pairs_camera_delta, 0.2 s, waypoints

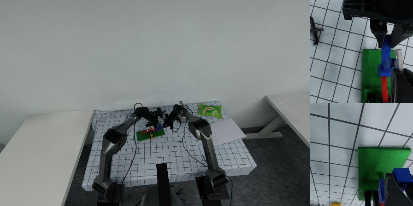R 85 193 1036, -40 69 61, 26 72 -65, 16. L 24 154 967, 47 47 75, 25 74 -63, 5. Camera 984, -3 -66 -75

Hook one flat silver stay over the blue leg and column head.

R: position x=+0 y=+0 z=+0 rotation rx=+0.0 ry=-0.2 rz=+0.0 grip=-16 | L: position x=-5 y=+7 z=+7 rotation rx=-0.9 ry=-0.7 rz=-0.1 grip=-5
